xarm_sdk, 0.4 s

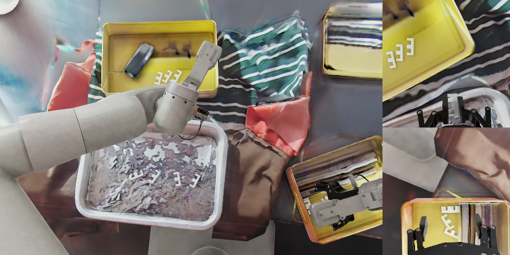R 214 -215 101, -17 37 -91, 91 41 0, 69. L 423 106 99, 26 -8 -96, -33 -95 -1, 14. Camera 186 86 1000, 21 2 -98, 8 -100 0
right.set_servo_cartesian([214.0, -215.5, 101.5, -179.8, -23.9, 114.4])
right.set_gripper_position(836)
left.set_servo_cartesian([422.9, 105.7, 98.6, -179.5, -16.1, -19.1])
left.set_gripper_position(163)

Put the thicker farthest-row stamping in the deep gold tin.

right.set_servo_cartesian([214.0, -215.4, 101.4, -179.9, -23.8, 114.4])
right.set_gripper_position(842)
left.set_servo_cartesian([448.4, 110.1, 106.1, -179.7, -16.2, -19.0])
left.set_gripper_position(146)
